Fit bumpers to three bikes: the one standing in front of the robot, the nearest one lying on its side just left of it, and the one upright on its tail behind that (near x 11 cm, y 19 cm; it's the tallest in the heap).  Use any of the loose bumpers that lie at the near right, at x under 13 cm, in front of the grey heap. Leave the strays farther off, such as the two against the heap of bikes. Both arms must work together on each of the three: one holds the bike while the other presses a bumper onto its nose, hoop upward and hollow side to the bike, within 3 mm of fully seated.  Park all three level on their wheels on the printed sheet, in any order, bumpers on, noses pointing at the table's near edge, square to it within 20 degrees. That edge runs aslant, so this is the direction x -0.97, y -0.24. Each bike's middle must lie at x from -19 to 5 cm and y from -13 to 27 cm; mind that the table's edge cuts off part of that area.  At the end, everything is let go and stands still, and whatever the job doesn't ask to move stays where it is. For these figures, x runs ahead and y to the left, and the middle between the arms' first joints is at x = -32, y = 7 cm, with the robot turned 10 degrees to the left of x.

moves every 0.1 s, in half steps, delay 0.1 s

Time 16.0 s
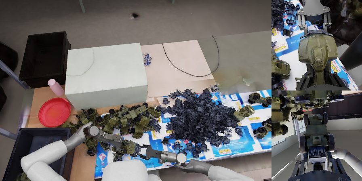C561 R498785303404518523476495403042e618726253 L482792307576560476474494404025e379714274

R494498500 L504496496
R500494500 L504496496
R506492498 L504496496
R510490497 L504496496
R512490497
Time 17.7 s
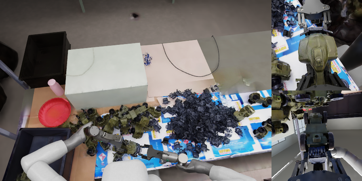C561 R500784303404518523476495403042e619723253 L482791307577560475474494404025e379714274

hold
R504496498
R508494496
R510492497496502500490
R510490497492502498490
R508492498492502498490
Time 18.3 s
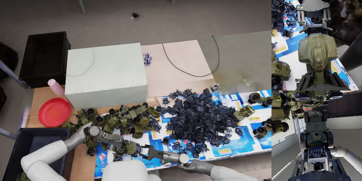C561 R502782303405518524475493404042e620721252 L482791307576560475474494404025e379714274

R506496496492502496490
R502500494494500496490
R500502496
R500504498
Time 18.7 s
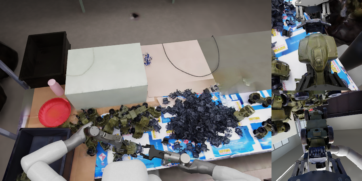C561 R503780303405520524473490404042e620718252 L482791306576560475474494404025e379714274

R500504496
R500504496
R500504496
R500504496
R500506496
R500504498
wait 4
R500504498
R500506496
R498510496502498498490
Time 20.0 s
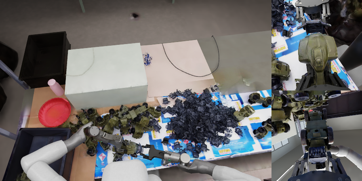C561 R503781302405521524474490404042e620718252 L482791306576560475474494404025e379714274

R496512496
R492512500
R488512501
R486512503
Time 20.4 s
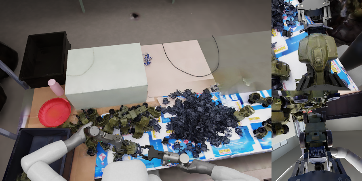C561 R502783302405521523475491404042e620720252 L482791306576560475474494404025e379714274

R486510503
R484512503
R484512503
R486510501
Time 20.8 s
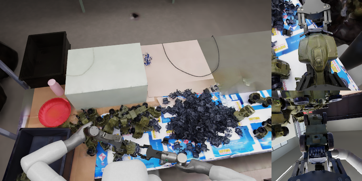C561 R499784303405521523474491404042e619724253 L481792307576560475474493404025e379714273

R490508499 L504498498
R494504498 L504496498
R496504498 L506494496
R500502496 L508494496
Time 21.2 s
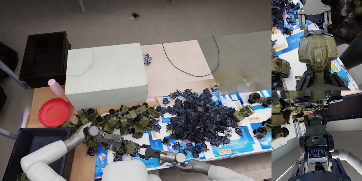C561 R498785303405521524474491404042e618726253 L481792307576561476475493404025e379714273

R502500496 L508494496
R504498494 L508494496
R506498494 L506494496
R504500496 L504496496
L502498498
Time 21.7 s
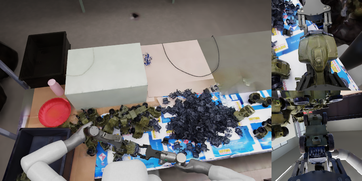C561 R498785303405521523474491404042e619725253 L482792307576560475474494404025e379714274

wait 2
R502500496
R506498496
R508498498
R508498498
R506500498
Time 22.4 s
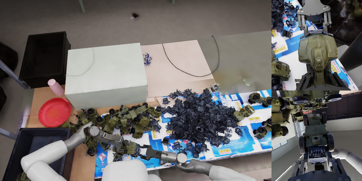C561 R499784302405521523475491404042e619723253 L482791306577559475473494404025e379714274

R504502500 L496502502
R502502500 L496504502
R502502500 L496504502
R502502500 L496502502
R502502502 L496502502
R502502502 L496504502
R502502500 L496504502
R502502500 L496502502
L496502502
L496504502
L496504502
L496502502
R502502502500500500518 L496502502
R504502500500500500518 L496504502
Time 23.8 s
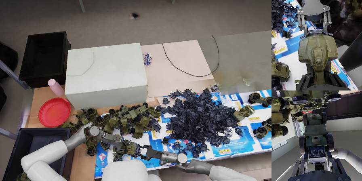C561 R500784302405521523475491404042e619723253 L483791306577559475473494404025e379714274

R508500500500500500515 L496504502
R508494496 L498502502
R532488492 L498502502
R555484485 L498502502
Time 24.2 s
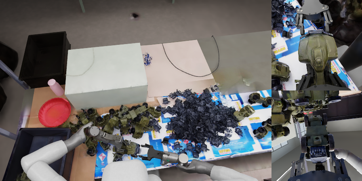C561 R502784302405522523474491404058e620720252 L483791306577559475473494404025e379714274

R553488485 L496504502
R539490486 L496504502
R519492491
R504496496
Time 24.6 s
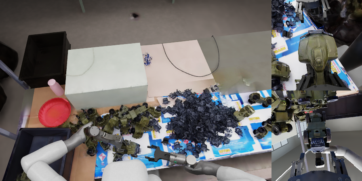C561 R512782300405522523474491404058e622711252 L483791306577559475473494404025e379714274

R496496498
R496496498
R496494498
R496494498
R496496498
R496496498
R496496498
R496496500
R496496500
R496496500
R496496500
R498496500
R498496500
R498496500
R498496500
R502498502492502500500 L508502498504506502490
R508500504482506499500 L514502499508512506490
R520506509460514496500 L532504496515526515490
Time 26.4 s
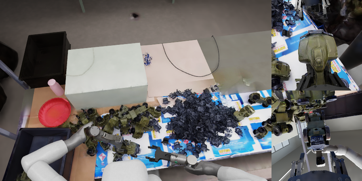C561 R513782300406523524473486405058e622709252 L483792306575561474471495404025e380714275

R527510512442520493500 L544506496523536521490
R531508514434522492500 L556508495525546523490
R533506516432522492500 L558512495525550523490
R533508518432524492500 L562520497523552519490
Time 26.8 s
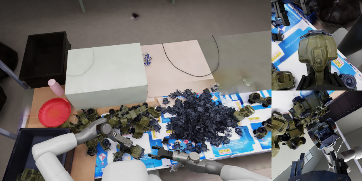C561 R519785302411538525458450425058e622701252 L491794305556576467447502415025e391712287

R533508518432526492500 L564524496521554517490e607500566
R535508518434530492500 L566530496519554515490e615506558
R537510522436532493500 L570532494515556511490
R537514522438536491500 L568540494513558511490
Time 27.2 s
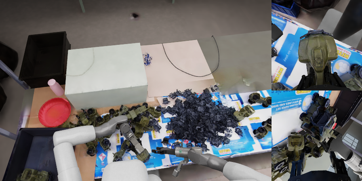C561 R526787305418553519443423469058e622696251 L503800305533587462419505442025e413711300

R537514522443540487500 L566546496511558513490
R535516520443542487500 L562554495507552510490
R537516520443544487500 L556562495506544508490
R535518520445546487500 L530572496502524506490
